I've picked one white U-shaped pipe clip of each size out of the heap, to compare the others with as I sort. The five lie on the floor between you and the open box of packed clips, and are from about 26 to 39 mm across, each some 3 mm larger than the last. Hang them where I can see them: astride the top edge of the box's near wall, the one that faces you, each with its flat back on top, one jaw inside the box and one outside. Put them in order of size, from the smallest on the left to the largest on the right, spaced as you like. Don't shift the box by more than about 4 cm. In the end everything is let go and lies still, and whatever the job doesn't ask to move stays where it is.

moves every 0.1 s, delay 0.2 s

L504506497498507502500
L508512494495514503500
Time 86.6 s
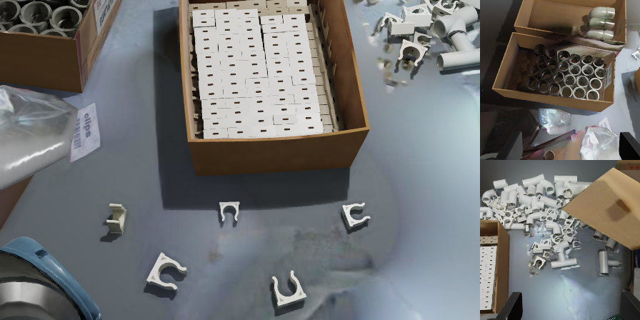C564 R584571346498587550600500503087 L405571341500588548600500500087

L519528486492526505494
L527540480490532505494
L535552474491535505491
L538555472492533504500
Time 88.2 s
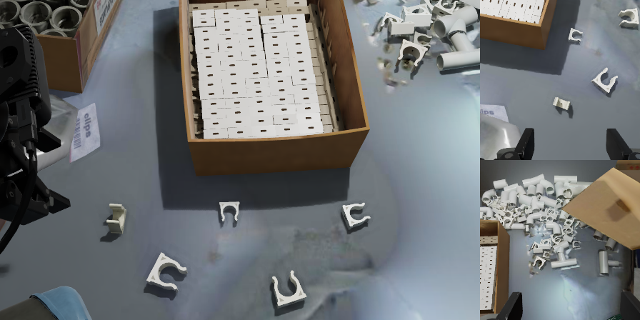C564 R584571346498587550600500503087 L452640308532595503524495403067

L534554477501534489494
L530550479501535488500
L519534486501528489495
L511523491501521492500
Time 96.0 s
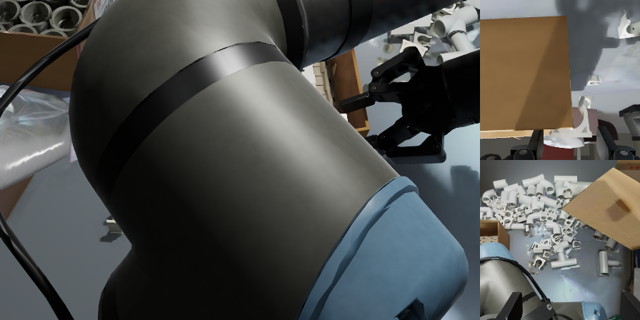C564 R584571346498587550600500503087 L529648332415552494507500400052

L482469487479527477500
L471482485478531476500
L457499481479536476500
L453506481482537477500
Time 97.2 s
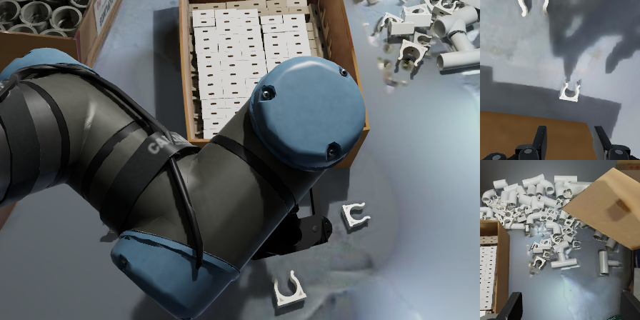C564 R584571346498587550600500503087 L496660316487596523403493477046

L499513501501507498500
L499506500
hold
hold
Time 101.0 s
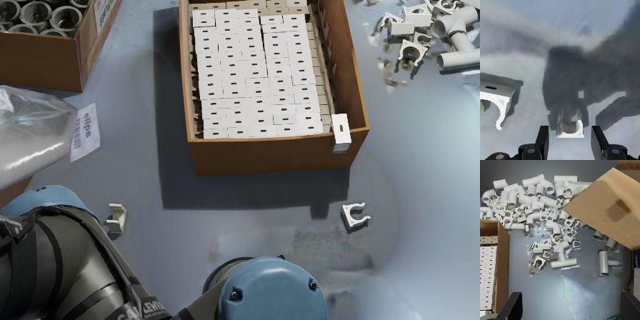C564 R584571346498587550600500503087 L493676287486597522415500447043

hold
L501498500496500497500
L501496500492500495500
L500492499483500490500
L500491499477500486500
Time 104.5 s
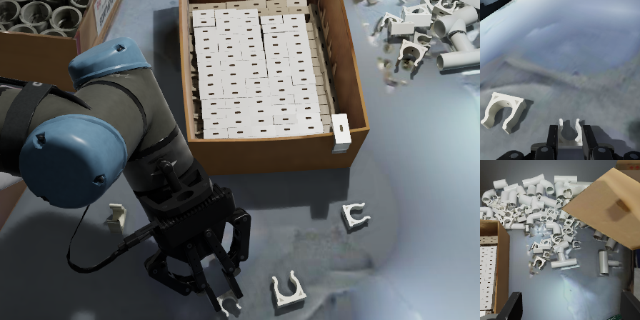C564 R584571346498587550600500503087 L494675286538571440415500447025

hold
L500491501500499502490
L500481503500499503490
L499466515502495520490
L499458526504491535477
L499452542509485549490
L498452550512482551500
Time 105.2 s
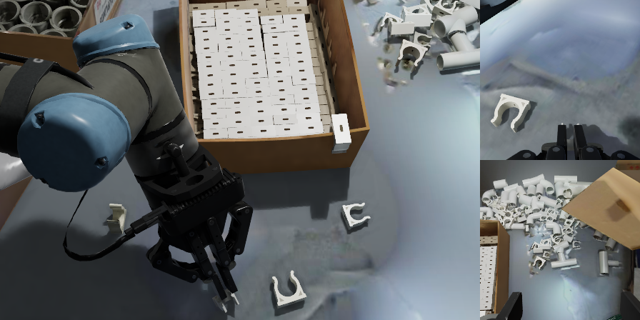C564 R584571346498587550600500503087 L494667289529576442418488444005

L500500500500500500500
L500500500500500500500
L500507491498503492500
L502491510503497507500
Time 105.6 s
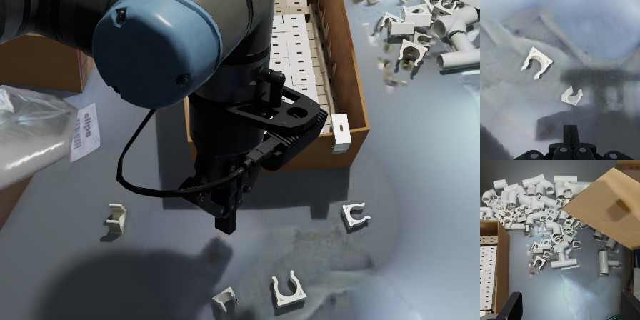C564 R584571346498587550600500503087 L493656299503586450436463433000

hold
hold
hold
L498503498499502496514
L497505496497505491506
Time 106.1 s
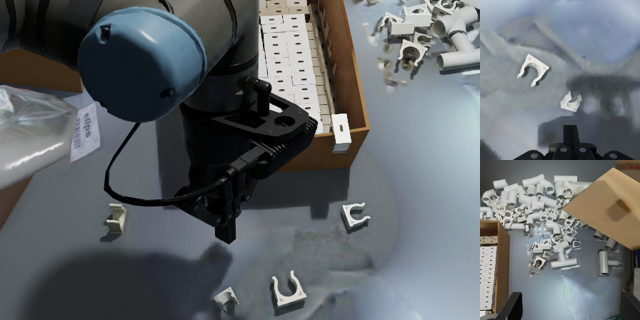C564 R584571346498587550600500503087 L493656299503587450436463432000

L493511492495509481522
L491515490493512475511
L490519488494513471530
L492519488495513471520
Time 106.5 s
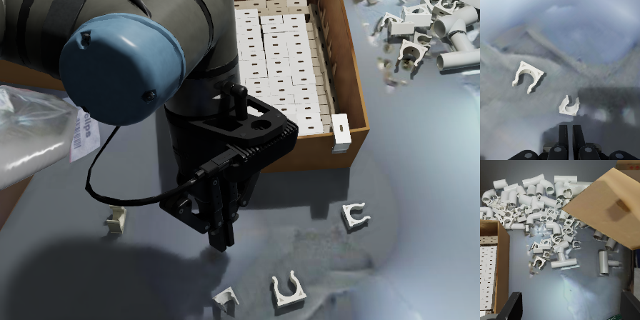C564 R584571346498587550600500503087 L492659297512583446426471439012

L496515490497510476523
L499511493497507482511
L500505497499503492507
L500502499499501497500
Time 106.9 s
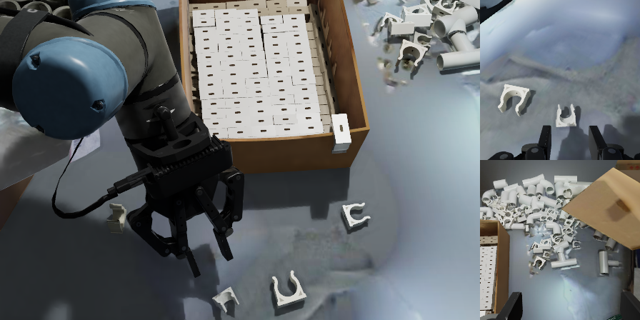C564 R584571346498587550600500503087 L489665293530573438412496452041

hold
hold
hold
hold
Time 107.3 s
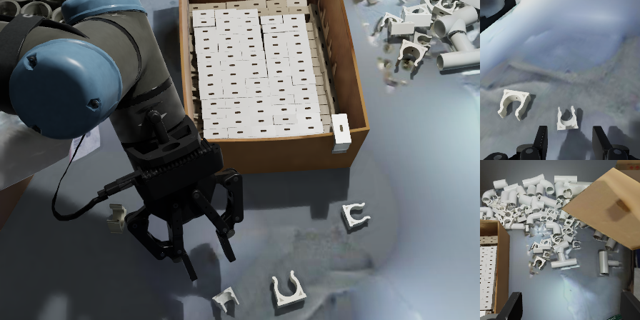C564 R584571346498587550600500503087 L489666293533570437411499454044

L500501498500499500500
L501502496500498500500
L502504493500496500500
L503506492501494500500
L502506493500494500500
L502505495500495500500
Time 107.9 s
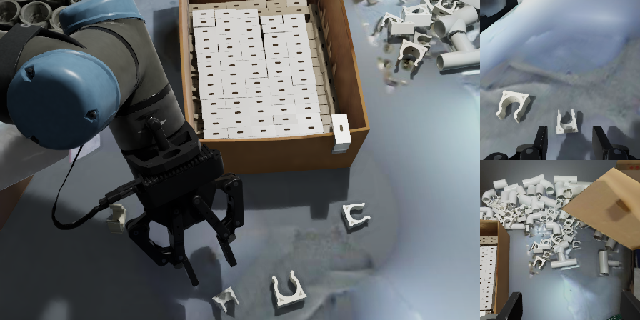C564 R584571346498587550600500503087 L490667291534571438413499451044

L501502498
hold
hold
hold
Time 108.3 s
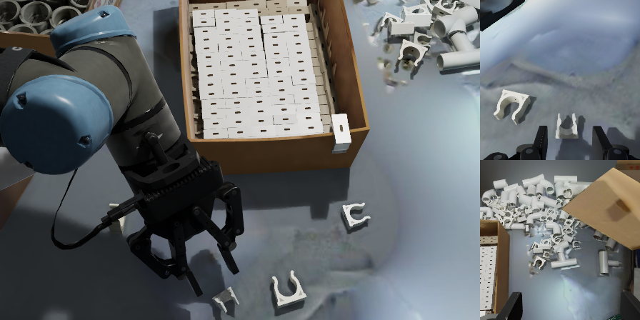C564 R584571346498587550600500503087 L491668289538571440416499446044

L501503498499500499500
L502507497498499498500
L504512495497499498500
L504515494496498498500
L504515493497499499500
L504514493
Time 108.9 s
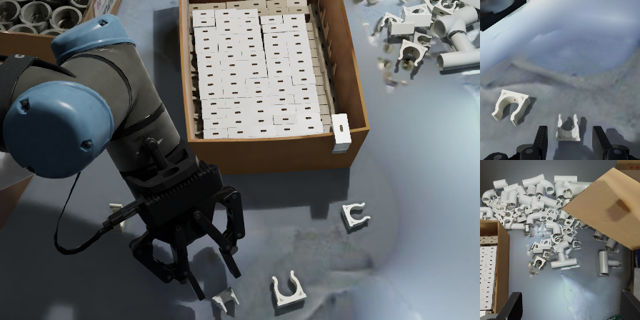C564 R584571346498587550600500503087 L491671288540568439416500445044

L503510495
L503507496
L501503498
L501501498
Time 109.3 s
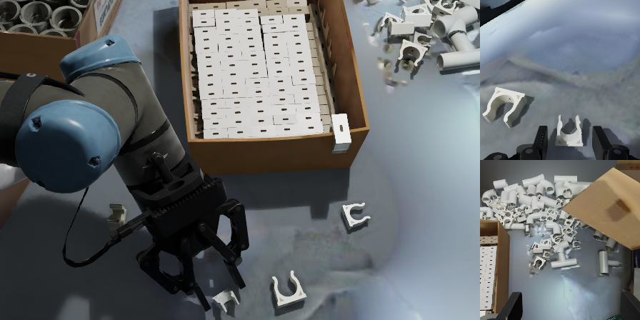C564 R584571346498587550600500503087 L493675287541567438417499445044

L500500499500500499460
L500500499500500500460
L500499500500500500460
L500498500500500500470
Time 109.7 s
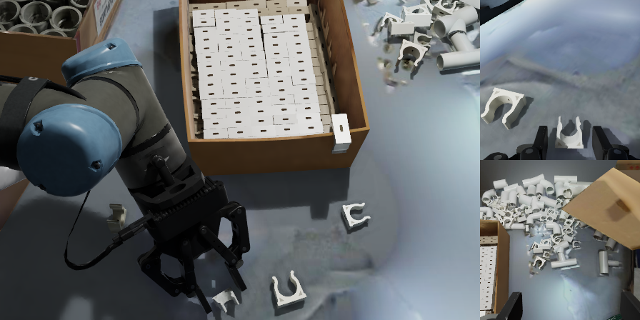C564 R584571346498587550600500503087 L493676286541567438417500445037

L500498500500501500475
L500499500500500500475
L500500500500500500475
hold
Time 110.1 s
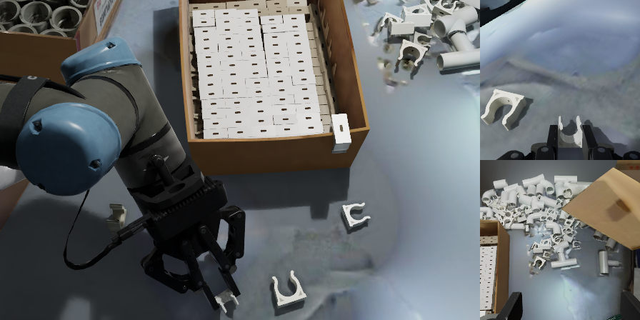C564 R584571346498587550600500503087 L493675286541567438416499445025

hold
hold
L500496500503500501490
L500491499505500503490
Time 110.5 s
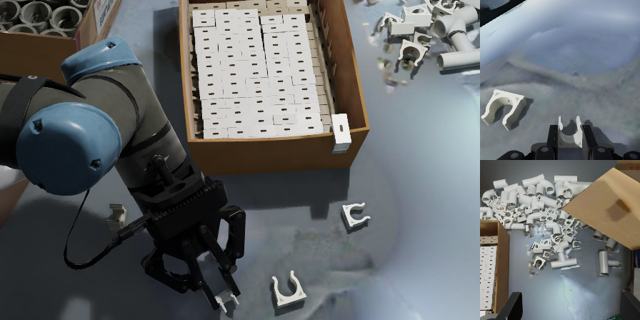C564 R584571346498587550600500503087 L493675286541567438416500445025

L500490499513500508490
L501493498519500512490
L501497498525500516490
L500499498526500517490
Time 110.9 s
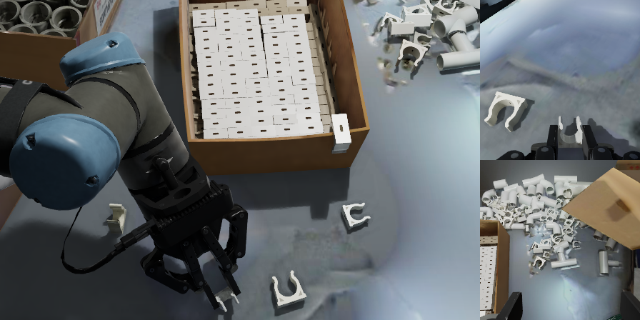C564 R584571346498587550600500503087 L493673286536575445417500445025

L500503499527500517490
L500506499527500517490
L500509499525500516490
L500509499523500515490
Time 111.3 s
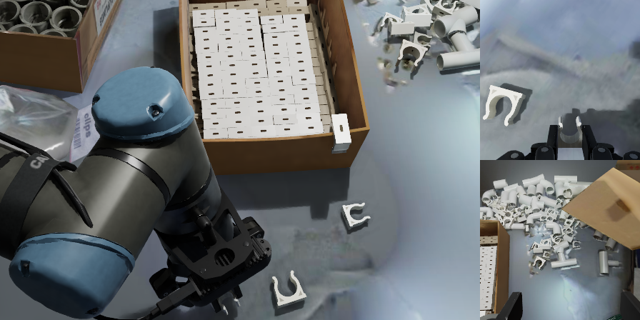C564 R584571346498587550600500503087 L493673286518595474417500445025

L500509499516500511490
L500507499511500508490
L499504500505501503520
L500501500502501501520
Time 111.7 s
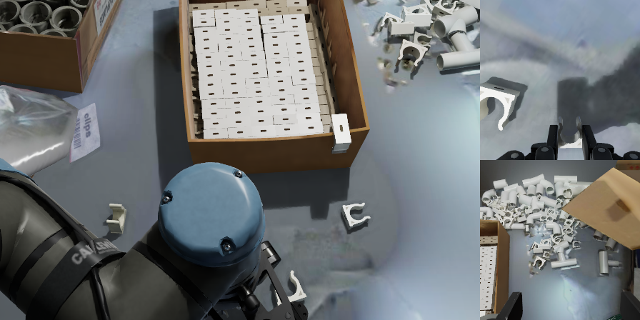C564 R584571346498587550600500503087 L493676285501600499417500445025

L500500500500501500520
L500500500500500500515
hold
hold
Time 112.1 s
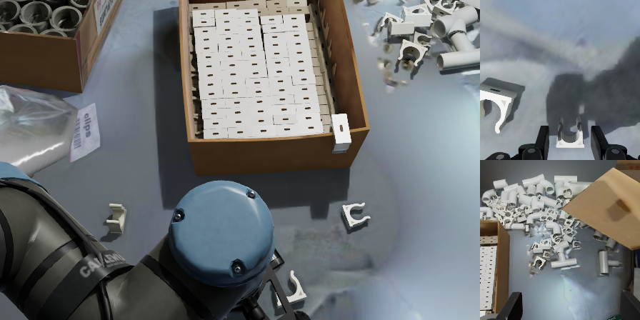C564 R584571346498587550600500503087 L493677285499600502416500445043

hold
hold
L500497500496500498500
L500494500492500495500
L500490501483500489500
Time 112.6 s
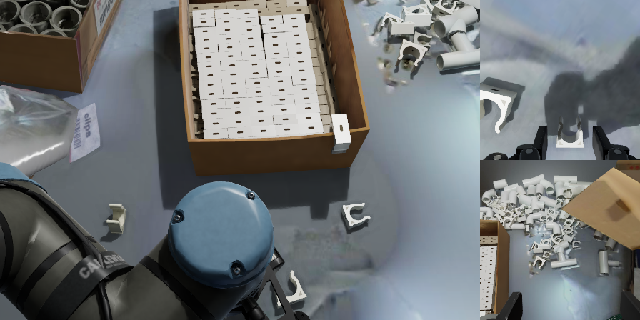C564 R584571346498587550600500503087 L493677285499600502416500445045

L500488501477500485500
L500489503471499481500
L500492503469499480500
L499500503470499481500
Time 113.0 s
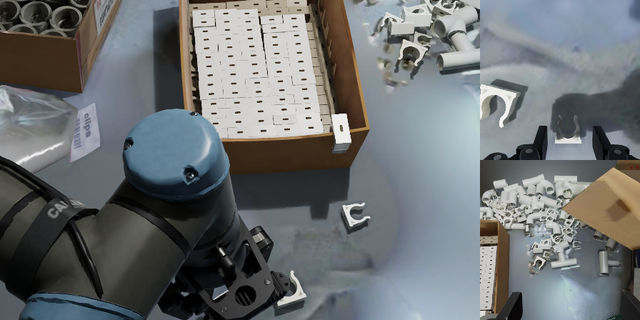C564 R584571346498587550600500503087 L493673285513597479416500445045

L499504503473500482500
L499507502480500487500
L500506502486500491500
L500504500494500496500
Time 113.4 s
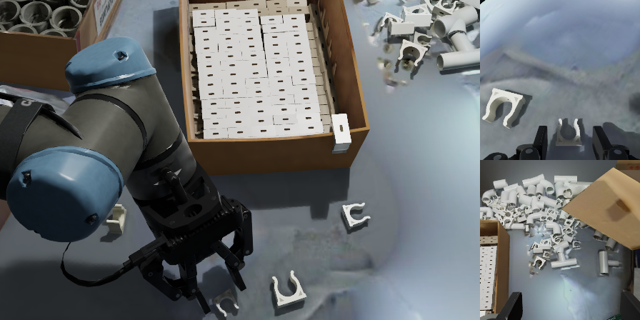C564 R584571346498587550600500503087 L493673286534578447416500445045

hold
hold
hold
hold
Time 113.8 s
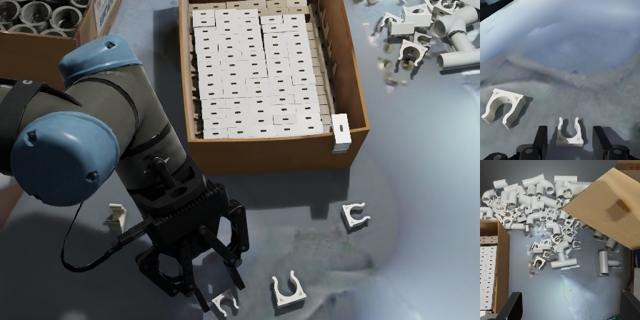C564 R584571346498587550600500503087 L492674286539571441416500445045

L501502500
L501504500
L501505499
L501504498
L501502498
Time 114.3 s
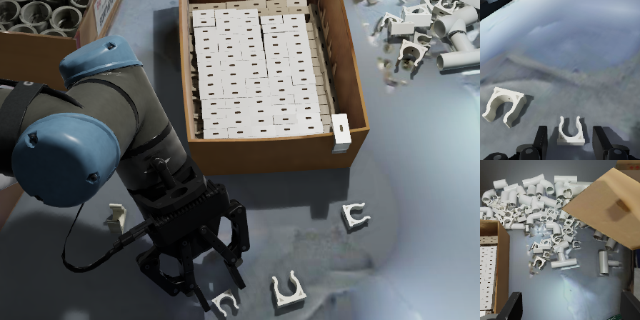C564 R584571346498587550600500503087 L493675286539571441417500445045

hold
L500500499499500500460
L500500499499500500460
L500499499500500500460
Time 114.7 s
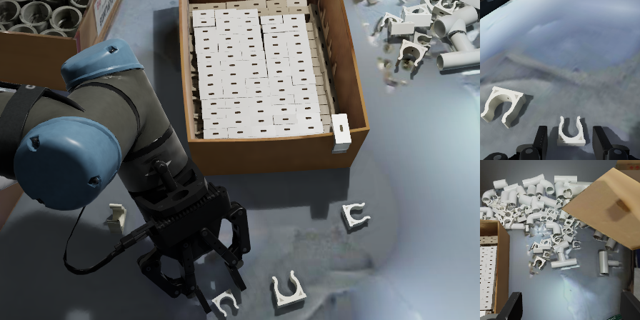C564 R584571346498587550600500503087 L493676286539571441417500445045

L501498500500500500469
L500498500500500500474
L500499500500500500474
L500500500500500500474
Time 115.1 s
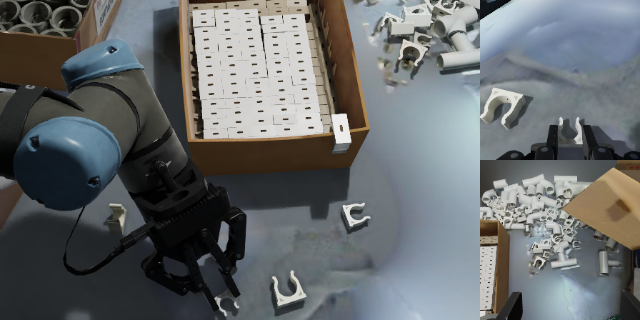C564 R584571346498587550600500503087 L493676286539571441417500445025

hold
hold
hold
hold
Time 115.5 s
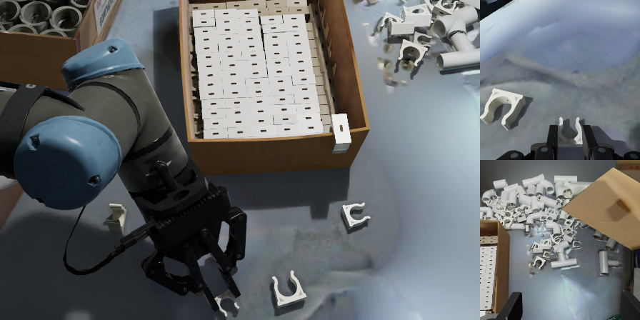C564 R584571346498587550600500503087 L493675286539570441417500445025

L500490502500499502490
L500481503500499504490
L500466515502495520490
L499459525503491535490
L500452542508485548490
L499452550512483551490
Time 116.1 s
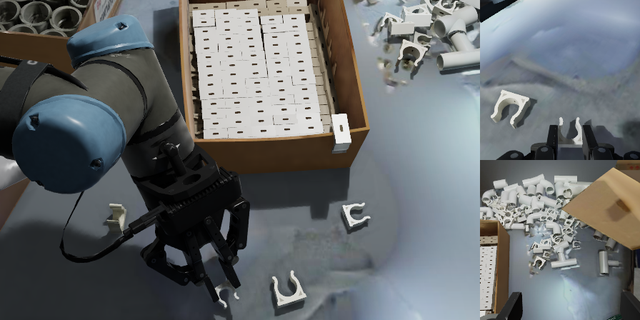C564 R584571346498587550600500503087 L493667289530576442420488442025

L500455559518480551490
L500458561521480551490
L500468558527479547490
L500476554531480545490
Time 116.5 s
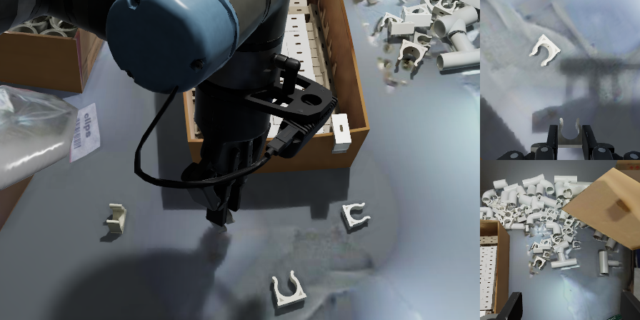C564 R584571346498587550600500503087 L492650308487590458455457422025

L499491541533483538490
L499500531533485533490
L499507515525490523490
L500508508519493516490
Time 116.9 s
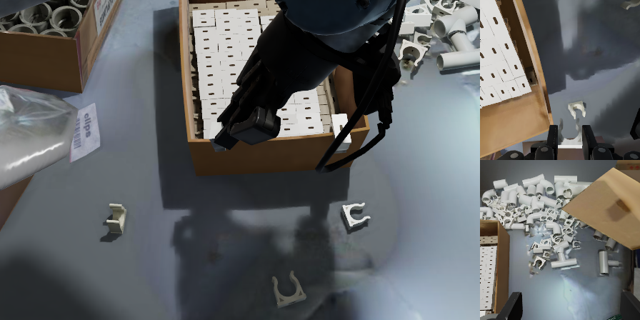C564 R584571346498587550600500503087 L492642326445582483497478402025

L500506502508498507490
L500503501504499502490
hold
hold
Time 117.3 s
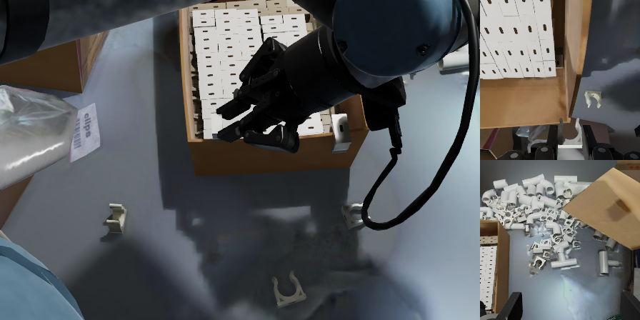C564 R584571346498587550600500503087 L492645329431572495507500400025

hold
hold
L499503500500500499490
L499507500500500497490
L499511500
